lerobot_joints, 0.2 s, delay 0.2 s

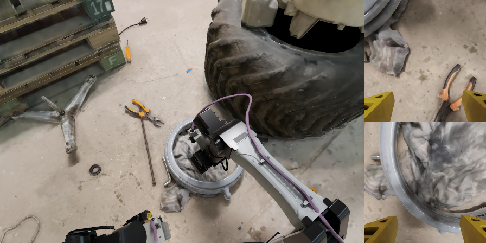R joints 32 99 91 -73 -6 -1, 284 -100 180, 7 16 -98, 56 -83 -10, 59. L joints -73 51 43 -48 0 -1, 72 71 164, 18 -54 -82, -95 -31 0, 66. Camera 65 -17 839, 50 -1 -87, -3 -100 -1
{"right_j1.pos": 31.9, "right_j2.pos": 98.7, "right_j3.pos": 90.7, "right_j4.pos": -73.4, "right_j5.pos": -5.9, "right_j6.pos": -0.8, "right_grip.pos": 63, "left_j1.pos": -72.8, "left_j2.pos": 50.9, "left_j3.pos": 43.4, "left_j4.pos": -47.9, "left_j5.pos": -0.4, "left_j6.pos": -0.7, "left_grip.pos": 70}

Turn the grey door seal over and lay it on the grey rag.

{"right_j1.pos": 21.7, "right_j2.pos": 91.3, "right_j3.pos": 89.0, "right_j4.pos": -78.9, "right_j5.pos": -7.3, "right_j6.pos": -12.8, "right_grip.pos": 64, "left_j1.pos": -73.1, "left_j2.pos": 50.8, "left_j3.pos": 43.3, "left_j4.pos": -48.4, "left_j5.pos": -0.9, "left_j6.pos": -1.3, "left_grip.pos": 69}
